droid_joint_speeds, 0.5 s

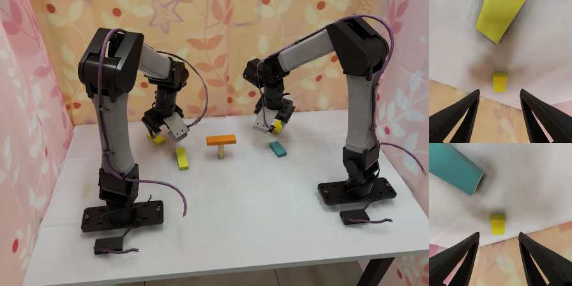R joints 34 105 65 -44 19 -109, 314 -168 53, 26 -21 -94, 63 78 0, 62. L joints -27 99 60 -44 -16 114, 306 208 58, 23 19 -96, -65 76 -1, 63. Camera -571 159 731, 76 -11 -64, -14 -99 0

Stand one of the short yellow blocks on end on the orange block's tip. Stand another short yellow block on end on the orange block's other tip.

[0.00, 0.00, 0.00, 0.00, 0.00, 0.00, 0.32, 0.01, -0.01, -0.01, 0.01, 0.00, 0.00, 0.31]
